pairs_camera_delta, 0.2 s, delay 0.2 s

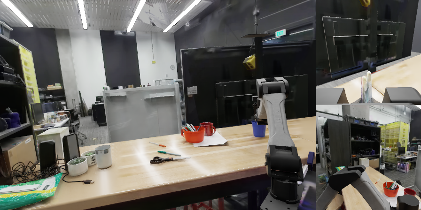R 653 65 1018, 44 -21 87, 89 -2 -46, 16. Camera 359, -8 -99 -11

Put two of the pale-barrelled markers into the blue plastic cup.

position x=+2 y=+15 z=-4 rotation rx=+0.3 ry=+0.5 rz=-0.3 grip=-6
